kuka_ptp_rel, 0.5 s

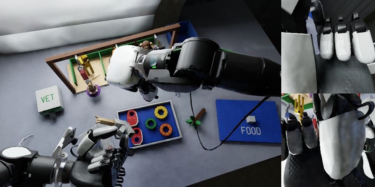R joints -6 -78 61 -12 -32 -64, 420 -11 147, -23 -5 -97, -68 -71 19, 20, tips 23 96 79, 27 53 85, 23 74 8, 41 72 -2, 58 70 -13. L joints 60 -62 67 73 -73 159, 315 58 189, 69 -72 -1, -70 -67 -24, 14, tips 35 -91 67, 36 -55 75, 15 -76 6, 30 -74 -6, 46 -72 -18. Camera 225 27 636, 36 -7 -93, -20 -98 0

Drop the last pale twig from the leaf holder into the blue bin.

R: PTP_REL {A1 4.85, A2 -9.44, A3 11.70, A4 11.24, A5 -12.38, A6 9.51}
R: GRIP(18.4)
L: GRIP(0.0)
